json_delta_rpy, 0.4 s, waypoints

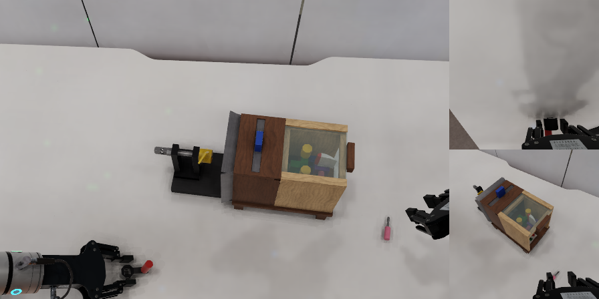R 324 -208 175, 37 29 -88, 60 -80 0, 28. L 260 215 19, 18 -77 -61, 97 22 1, 33. Camera 94 51 776, 46 2 -89, 4 -100 0

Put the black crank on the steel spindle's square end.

{"right": {"position": {"x": 0.0, "y": -0.2, "z": 0.0}}, "left": {"position": {"x": -0.4, "y": -0.5, "z": 0.1}, "rotation": {"roll": -0.4, "pitch": 0.3, "yaw": -0.1}, "grip": 0.09}}
